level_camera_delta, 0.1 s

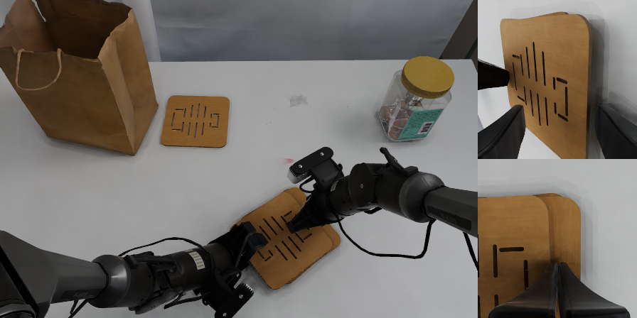R 126 692 329, -26 93 27, 83 7 55, 0. L 11 681 244, 64 64 42, -53 77 -36, 55. Camera 721, -1 84 54, 100 1 0

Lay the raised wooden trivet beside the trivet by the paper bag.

R500500498498500500500 L498502498499500501501
